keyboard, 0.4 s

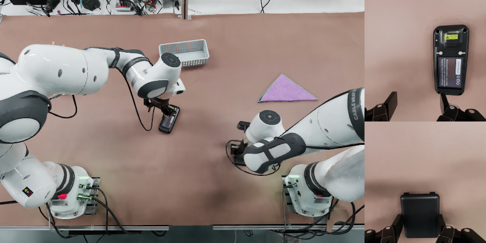R 277 1025 206, -4 98 -20, 99 1 -15, 56. L -122 938 395, -23 96 -16, 91 15 -39, 66. Camera 1036, 0 94 35, 100 0 0

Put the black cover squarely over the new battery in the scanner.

R> a16 r37 w7 k1 x41 L> a54 r15 w14 k1 q1 l2 x1
